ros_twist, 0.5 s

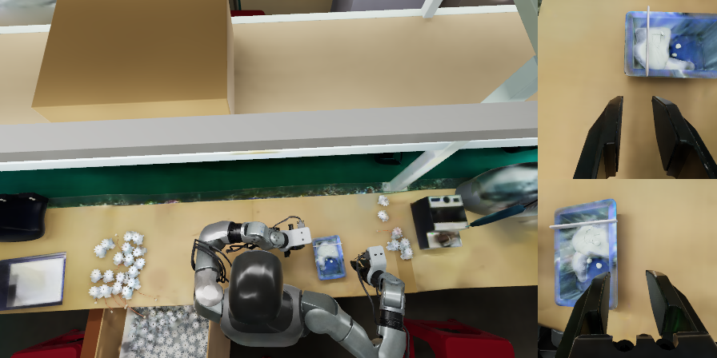R 130 -302 84, 47 34 -81, 14 -94 -31, 30. L 192 -119 97, 9 -64 -76, -99 -14 1, 23. Camera 44 -20 1141, 33 2 -94, 3 -100 -1

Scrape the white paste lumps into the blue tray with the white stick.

right_twist: {linear: {x: 0.000, y: -0.010, z: 0.007}, angular: {x: 0.01, y: 0.00, z: -0.01}}
right_gripper: {position: 0.030}
left_twist: {linear: {x: 0.001, y: 0.010, z: 0.004}, angular: {x: 0.00, y: -0.01, z: -0.02}}
left_gripper: {position: 0.024}
